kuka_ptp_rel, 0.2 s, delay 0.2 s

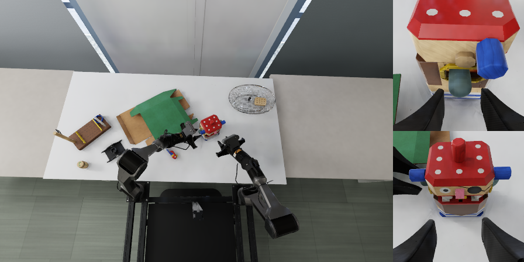R joints 19 62 -28 46 18 -52, 268 -164 173, 64 41 -65, 52 -85 -2, 45. L joints -36 107 -50 59 -26 -45, 330 -24 92, 40 -71 -58, -86 -50 2, 38. Camera 0 0 1108, 32 -2 -95, 3 -100 3

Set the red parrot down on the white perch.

R: GRIP(44.6)
L: PTP_REL {A1 0.67, A2 -3.60, A3 4.08, A4 -1.61, A5 0.47, A6 5.43}
L: GRIP(39.4)
